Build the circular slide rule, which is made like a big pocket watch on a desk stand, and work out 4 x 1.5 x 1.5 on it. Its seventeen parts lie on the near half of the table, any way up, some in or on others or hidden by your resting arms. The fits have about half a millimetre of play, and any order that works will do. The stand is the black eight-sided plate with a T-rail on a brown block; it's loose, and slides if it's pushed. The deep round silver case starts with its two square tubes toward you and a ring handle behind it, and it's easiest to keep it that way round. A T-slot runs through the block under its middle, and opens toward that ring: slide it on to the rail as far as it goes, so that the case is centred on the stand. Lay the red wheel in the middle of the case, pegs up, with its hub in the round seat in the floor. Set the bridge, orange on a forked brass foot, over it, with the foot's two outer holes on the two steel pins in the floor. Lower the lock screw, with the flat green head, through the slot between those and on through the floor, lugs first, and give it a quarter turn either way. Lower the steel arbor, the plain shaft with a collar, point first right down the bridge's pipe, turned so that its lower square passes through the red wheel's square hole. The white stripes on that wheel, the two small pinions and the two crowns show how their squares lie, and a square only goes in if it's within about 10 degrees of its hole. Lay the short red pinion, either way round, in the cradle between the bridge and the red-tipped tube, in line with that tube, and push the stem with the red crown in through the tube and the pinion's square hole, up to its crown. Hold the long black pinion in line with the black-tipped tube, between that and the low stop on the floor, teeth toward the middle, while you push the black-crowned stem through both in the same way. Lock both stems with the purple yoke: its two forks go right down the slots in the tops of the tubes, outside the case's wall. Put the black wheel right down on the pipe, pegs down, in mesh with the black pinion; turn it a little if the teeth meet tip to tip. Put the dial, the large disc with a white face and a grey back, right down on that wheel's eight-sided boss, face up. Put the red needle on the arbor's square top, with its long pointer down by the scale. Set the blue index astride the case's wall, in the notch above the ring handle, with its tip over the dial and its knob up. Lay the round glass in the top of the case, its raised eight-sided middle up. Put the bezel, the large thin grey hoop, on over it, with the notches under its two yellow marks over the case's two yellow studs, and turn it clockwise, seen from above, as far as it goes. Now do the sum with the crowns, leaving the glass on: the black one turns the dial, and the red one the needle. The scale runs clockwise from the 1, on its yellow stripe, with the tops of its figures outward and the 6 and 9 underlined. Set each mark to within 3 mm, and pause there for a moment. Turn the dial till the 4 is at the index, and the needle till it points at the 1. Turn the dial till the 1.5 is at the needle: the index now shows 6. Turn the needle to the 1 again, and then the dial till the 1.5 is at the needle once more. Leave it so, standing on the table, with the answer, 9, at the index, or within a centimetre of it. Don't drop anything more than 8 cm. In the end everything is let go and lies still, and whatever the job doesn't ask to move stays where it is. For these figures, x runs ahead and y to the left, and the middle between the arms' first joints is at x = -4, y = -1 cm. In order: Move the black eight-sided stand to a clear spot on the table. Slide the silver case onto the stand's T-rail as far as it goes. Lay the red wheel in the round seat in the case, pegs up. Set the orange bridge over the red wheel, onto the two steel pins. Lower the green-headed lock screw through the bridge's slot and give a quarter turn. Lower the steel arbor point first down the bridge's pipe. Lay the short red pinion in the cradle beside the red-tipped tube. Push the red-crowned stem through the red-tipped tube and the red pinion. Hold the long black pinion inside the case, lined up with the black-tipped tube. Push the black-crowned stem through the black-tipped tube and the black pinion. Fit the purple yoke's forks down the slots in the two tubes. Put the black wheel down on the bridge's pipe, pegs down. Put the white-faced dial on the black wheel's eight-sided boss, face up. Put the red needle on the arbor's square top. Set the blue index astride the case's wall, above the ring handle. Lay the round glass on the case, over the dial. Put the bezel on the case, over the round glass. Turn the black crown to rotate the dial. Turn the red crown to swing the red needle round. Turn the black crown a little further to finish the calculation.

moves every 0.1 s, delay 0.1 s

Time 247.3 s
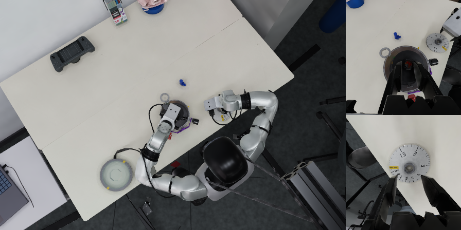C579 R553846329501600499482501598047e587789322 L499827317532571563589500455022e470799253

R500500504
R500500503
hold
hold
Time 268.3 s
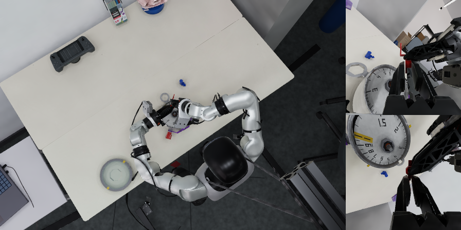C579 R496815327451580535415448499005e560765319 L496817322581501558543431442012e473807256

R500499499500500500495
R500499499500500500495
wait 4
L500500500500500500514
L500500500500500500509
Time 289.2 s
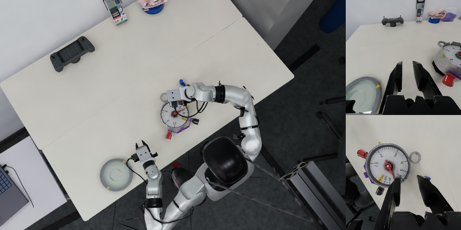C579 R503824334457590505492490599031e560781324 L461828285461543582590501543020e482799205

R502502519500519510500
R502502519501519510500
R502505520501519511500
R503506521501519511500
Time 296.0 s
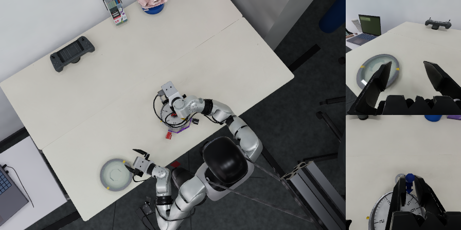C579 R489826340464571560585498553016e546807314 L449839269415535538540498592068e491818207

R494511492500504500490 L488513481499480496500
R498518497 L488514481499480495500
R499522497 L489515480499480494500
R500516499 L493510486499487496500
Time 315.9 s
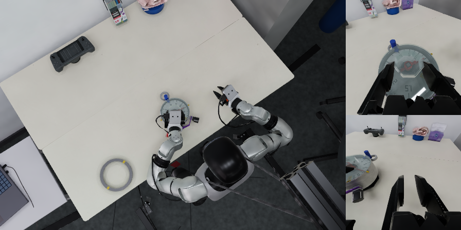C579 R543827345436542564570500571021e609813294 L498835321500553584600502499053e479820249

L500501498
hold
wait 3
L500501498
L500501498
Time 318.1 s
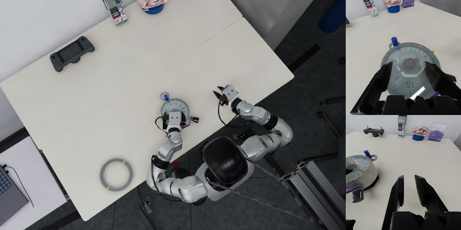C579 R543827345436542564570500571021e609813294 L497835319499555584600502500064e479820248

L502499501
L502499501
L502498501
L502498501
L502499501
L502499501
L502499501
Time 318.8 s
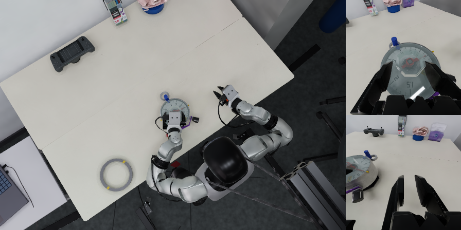C579 R543827345436542564570500571021e609813294 L498836319499555584600502500064e479820248

L502499502
L502499502
L502499503
L502499503
L501498504
L500498503
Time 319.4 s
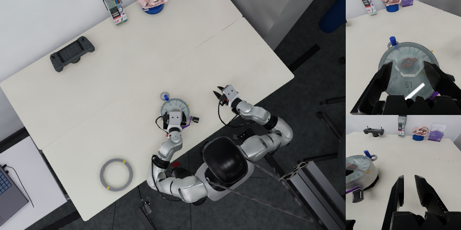C579 R543827345436542564570500571021e609813294 L498836319500555583600502498064e479820248

L500498503
L500498503
L499498503
L499498502
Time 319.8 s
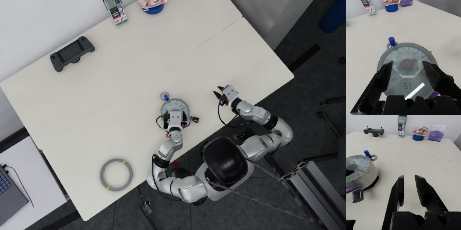C579 R543827345436542564570500571021e609813294 L499836320501556583600501498064e479820249

L498498502
L498498502
L498498502
L498498502
L498498502
L498498501
L498498501
L498490501
L498481501
L500474498501501501500
L501469495503503500500
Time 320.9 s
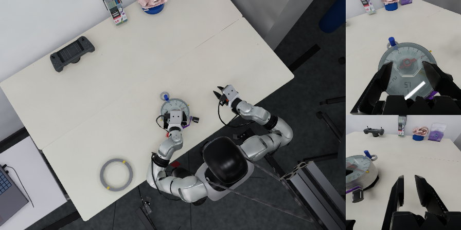C579 R543827345436542564570500571021e609813294 L499833319501557582600503497064e478818249

L504475483501510501465
L506480473499515501465
L506484465498519502479
L508487462497521502500
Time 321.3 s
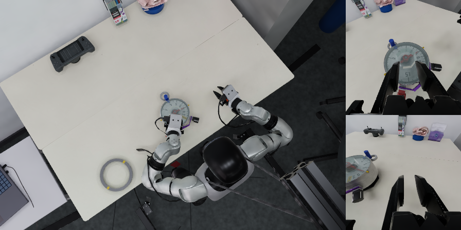C579 R543827345436542564570500571021e609813294 L499828310512561578598505481030e474813246

L505489474499514501500
L500490475500513501500
L496492471499513501500
L490492471499512504500e497482463
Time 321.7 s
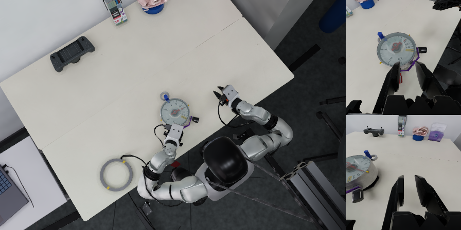C579 R543827345436542564570500571021e609813294 L500828297527567569592503462030e471808235

L485492473499510504500e500480461
L481494474499509503500
L477494474500509503500
L481491486503507505500
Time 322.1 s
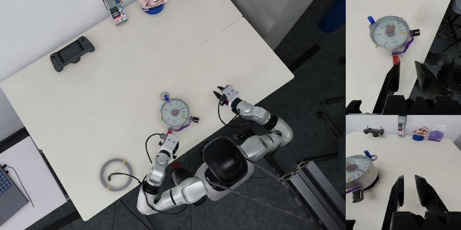C579 R543827345436542564570500571021e609813294 L496830285534573560588499452030e472804223

L477492489503505506500
L473495487502504505500
L466500480499502505500e513484474
L473496490501502506500e508487484
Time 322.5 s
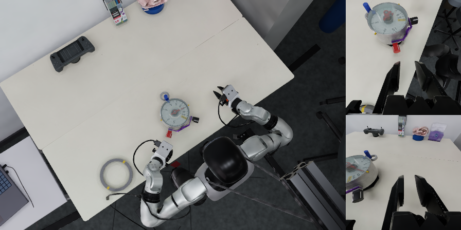C579 R543827345436542564570500571021e609813294 L488832276537576553585496447030e476800212

L471496492501501507500
L469500489499500506500
L462506482495498505500
L471502490498499505500
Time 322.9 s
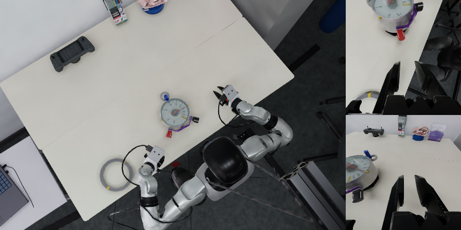C579 R543827345436542564570500571021e609813294 L479834270534580549585495448030e478797208

L471503490496499506500
L468505487494498506500
L462509482491496506500
L472506487495497505500
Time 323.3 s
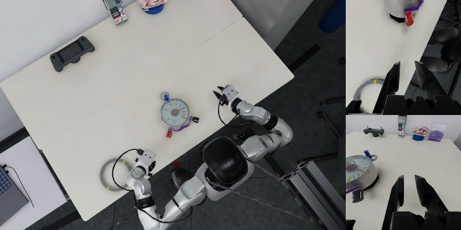C579 R543827345436542564570500571021e609813294 L469836265530585543587494451030e478794208

L473507487493496506500
L470508485490495507500
L467509483489495507500
L468509483488495508500
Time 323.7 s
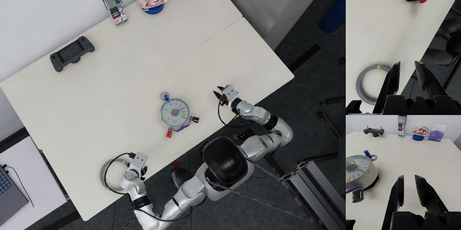C579 R543827345436542564570500571021e609813294 L461840259523591533590493458030e477791209

L471509483488495508500
L476506486489496508500
L480505487490495508500
L483504488490496509500
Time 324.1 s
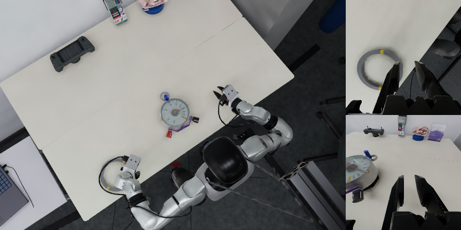C579 R543827345436542564570500571021e609813294 L454843253516597520593492465030e476788212

L485503489491497509500e497486508
L487502492493498508500e497487507
L490500495495499506500
L492500496495498505500
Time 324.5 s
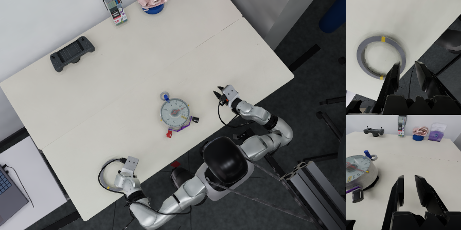C579 R543827345436542564570500571021e609813294 L450845248507599509595496469030e475784214

L492500495495499506500
L492500495494499506500
L493500495494499506500
L493499497496500505500
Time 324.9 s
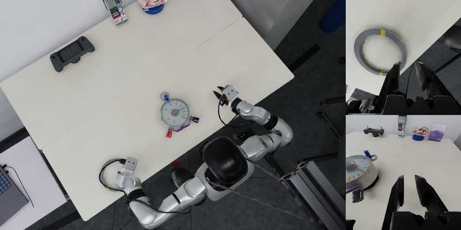C579 R543827345436542564570500571021e609813294 L449845247503600503596498471030e474784215

L495500496497500503500
L494498501
L495496503501502503500
L495496502501502503500
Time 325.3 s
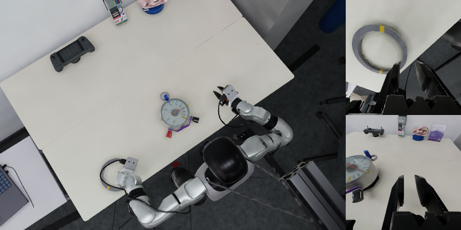C579 R543827345436542564570500571021e609813294 L449846245502600499596497472030e474784216

L495495504502502503500
L496496507503501502500
L497497503
L498499500
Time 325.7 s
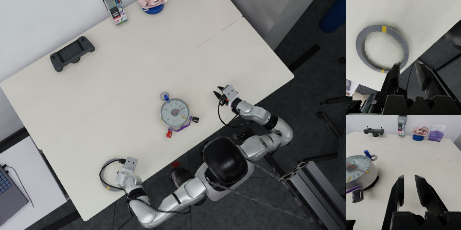C579 R543827345436542564570500571021e609813294 L448845246500600501596501471030e474783216

hold
hold
hold
L500509501
L500516501
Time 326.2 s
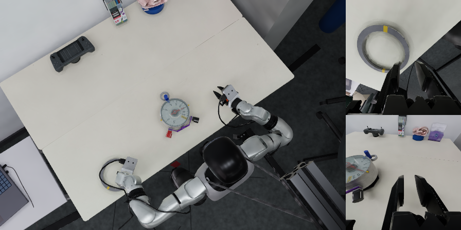C579 R543827345436542564570500571021e609813294 L448846246500600501596500471030e474785216

L499520499499499500500
L499515495
L500512496
L500511497
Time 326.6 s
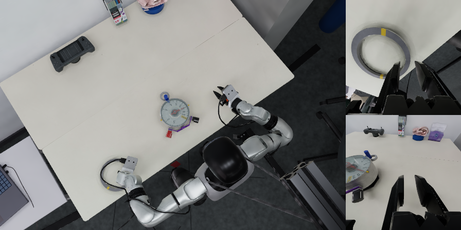C579 R543827345436542564570500571021e609813294 L448851247500600501596500472030e473790216

L500511499
L499509499
L499509499
L500509499
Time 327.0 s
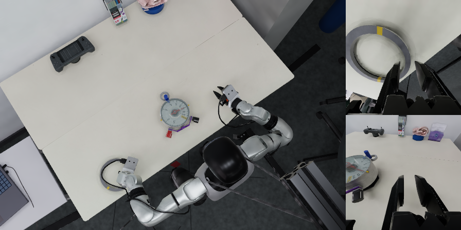C579 R543827345436542564570500571021e609813294 L448854246500600501596500473030e473792216

L500508499
L500505499499500500477
L500503500500500500477
L500502500500500500489
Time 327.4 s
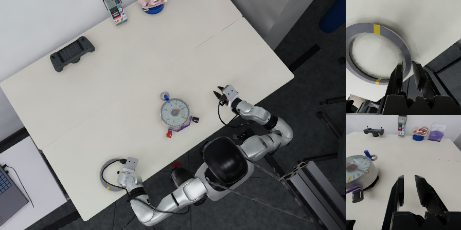C579 R543827345436542564570500571021e609813294 L448856246500600501596500473012e473793216

L500501499500500500495
L501501499500500500495
L501501500500500500495
hold
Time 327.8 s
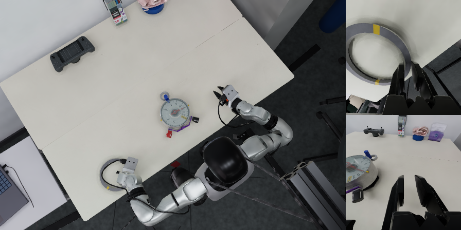C579 R543827345436542564570500571021e609813294 L448856246500600501596500473012e473793216

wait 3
L500494500
L501487499
L508475506500502500490
L513467516501504500490
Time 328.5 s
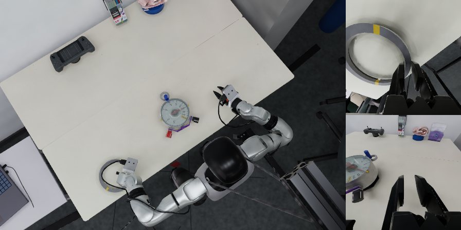C579 R543827345436542564570500571021e609813294 L447853245499600499596501473012e473791216

L525463526501506499490
L532460531501508499490
L534467529500508499490
L532476521497506499490
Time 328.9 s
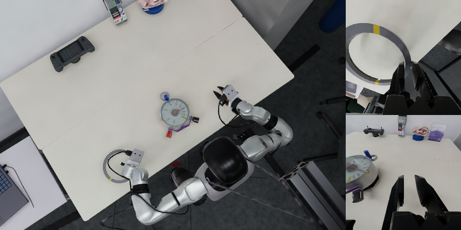C579 R543827345436542564570500571021e609813294 L456839258499600504593502463012e471787220

L529482517496505499490
L529485517496505499490
L528486517496505499490
L528487518496505499490
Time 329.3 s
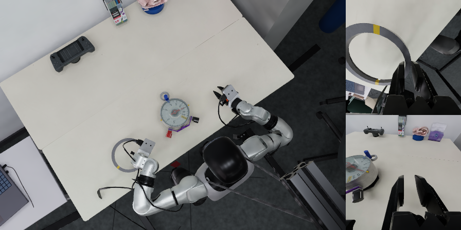C579 R543827345436542564570500571021e609813294 L466831267499600504590502456012e469787228

L518494508496503499490
L519496509497503499490
L523493516498504499490e505461526
L530486526500505500490e508453535
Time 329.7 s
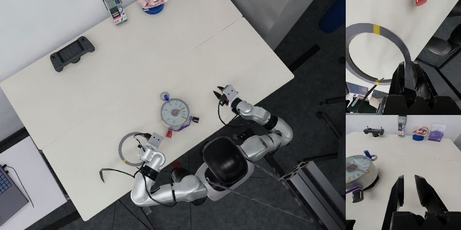C579 R543827345436542564570500571021e609813294 L471827274497600505586506449012e468782237

L530495508495502496490e509462524
L535497508493503495490
L534495514495504495490
L534493521497505496490
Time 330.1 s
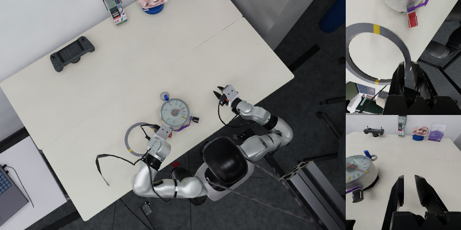C579 R543827345436543564570500571021e609813294 L481825280499600501583502444012e470772247

L521493515499502498490
L522493517499503498490
L524493521500504498490
L531491528500507498490e523483529
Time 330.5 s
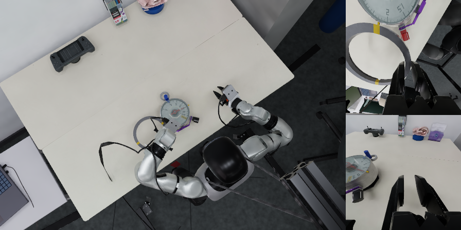C579 R543827345436543564570500571021e609813294 L489823287499600500580501439012e475769257

L530492529501506499490e525483528
L530495530501505499490
L531497529500505498490
L530499530500505498490
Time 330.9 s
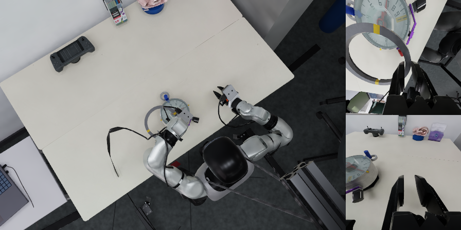C579 R543827345436543564570500571021e609813294 L500822296500600499574499433012e483766268

L526501530502505499490
L520502526502504500490e527493515
L514507518502503500490e519494510
L507511512
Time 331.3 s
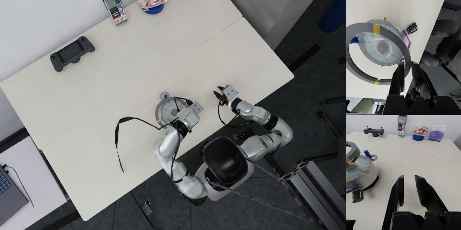C579 R543827345436543564570500571021e609813294 L507823304500600500569500428012e490766275

L505513507
L505508506
L503506505
L502506503
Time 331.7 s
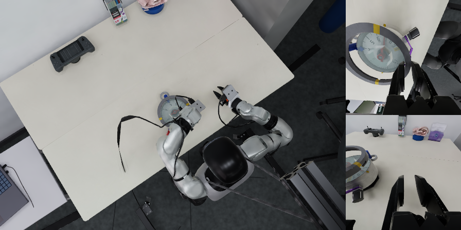C579 R543827345436543564570500571021e609813294 L509828307500600500569500427012e493767277

L501506502
L502506502
L502506502
L502504501
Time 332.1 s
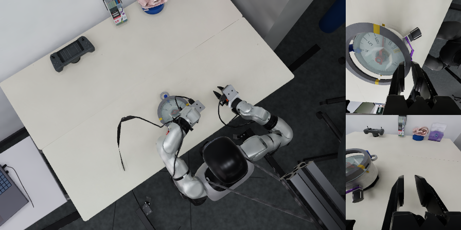C579 R543827345436543564570500571021e609813294 L509831307500600500569500428012e492769278

L501501502
L502498502
L502498501
L502498501
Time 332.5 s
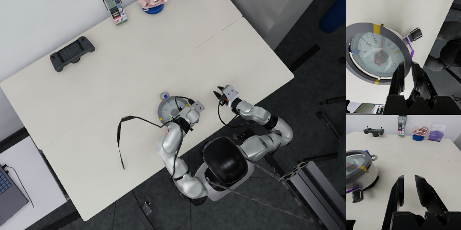C579 R543827345436543564570500571021e609813294 L509832307500600500569500428012e492770278

L502498501
L501498501
L501498501
L500498501
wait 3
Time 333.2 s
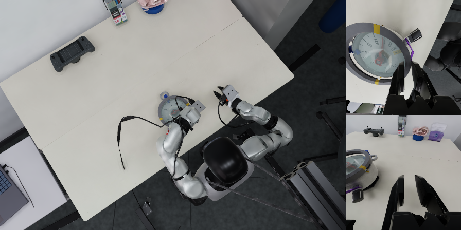C579 R543827345436543564570500571021e609813294 L509831307500600501569500428012e493770278

hold
L500500500
L501501500
L501503500
L501504500
L500506500
L500507500
L500508500
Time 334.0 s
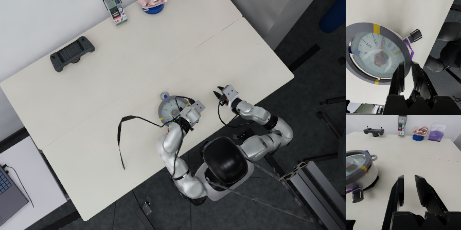C579 R543827345436543564570500571021e609813294 L509833307501600501569500428012e493770278

L500508500
L500507500
L500506500
L500504500
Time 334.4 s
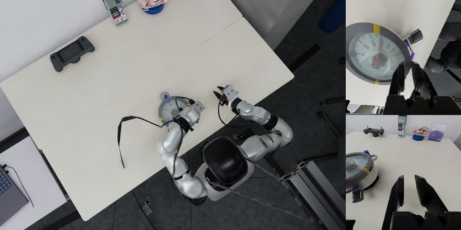C579 R543827345436543564570500571021e609813294 L509834307501600501569500428012e492771279

L500503499
L500503499
L500503499
L500500500
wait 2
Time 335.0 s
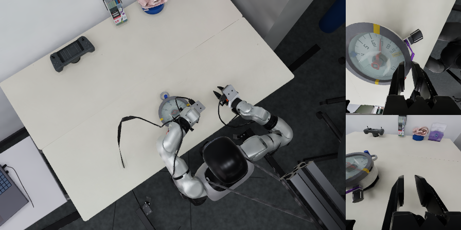C579 R543827345436543564570500571021e609813294 L509834307501600501569500428012e492771279

hold
L497500498500506500490
L494500495500513501490
L492500494501517501490
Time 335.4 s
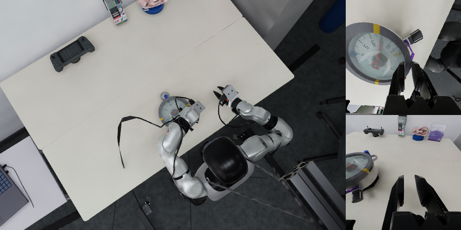C579 R543827345436543564570500571021e609813294 L509834307502600500565499424012e491771278

L492500495501517501490
L494500496500513501490
L494500496500513501490
L493500496500513501490
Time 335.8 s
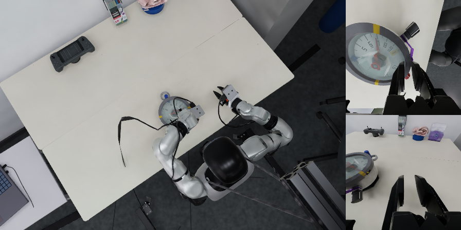C579 R543827345436543564570500571021e609813294 L507834305502600500553499415012e489769276

L494500496500512501490
L496500498500508502490
L498500499500504501490
hold
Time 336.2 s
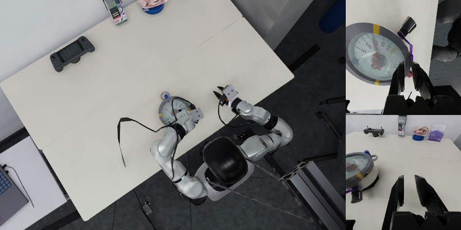C579 R543827345436543564570500571021e609813294 L505834304502600500543499410012e488768274

hold
hold
R497502495506497498517 L499500500501500501514
R495505490512494497517 L499500500501500501512
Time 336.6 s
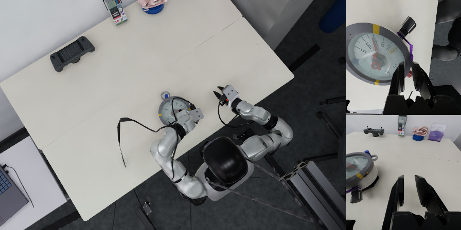C579 R543827344436542564570499571027e610814293 L505834304501600500542500409014e488768274

R492507485518491496510 L500500500500500500509
R490506483520490495500
R488505482522488495500 L500492500
R488505481522488495500 L499484501
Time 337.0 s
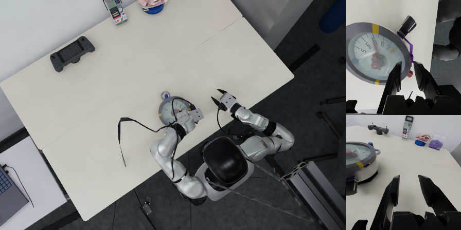C579 R541830339431533565562479576037e611815288 L505834304501600500542499409023e487768273

R488506481522488496500 L495478503503496496515
R489508480521488495500 L492478504505492491515
R489509479521488495500 L489481505506489486509
R489509478520488495500 L492486505506489484500
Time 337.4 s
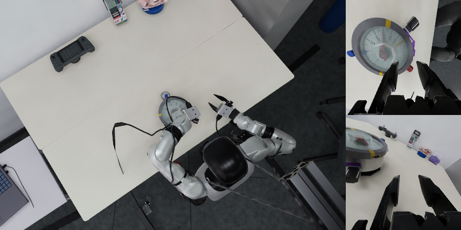C579 R539833335426523563551459575037e612815284 L501828305506600504549501413038e484765269

R489509478520488495500 L493490504507489483500
R489510478520488495500 L493492503507488483500
R490510478520488495500 L493494502508488482500
R489509478520488496500 L495496501508488483500
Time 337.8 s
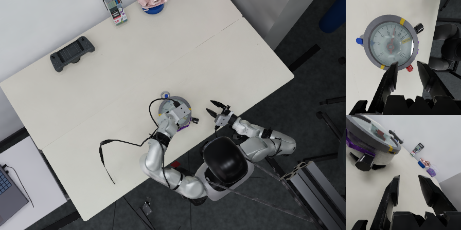C579 R536836329419513557538438568037e612815284 L497825306524596515562496422038e477767261

R489509477520488496500 L497497500508489483500
R489510477520489496500 L498496500508489483500
R490511476519489495500 L499497499509489482500
R490511476519488495500 L499497499509489482500
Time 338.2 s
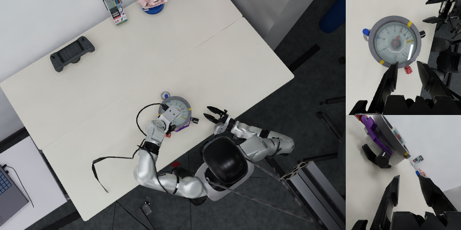C579 R532840322412504548524418552037e610817284 L493825304540587530574488434038e471772251

R490510476519488495500 L498498498509488482500
R490511477519488495500 L499498499509489483500
R491510477518489495500 L499498498509488482500
R492511478518489495500 L500498498510489482500
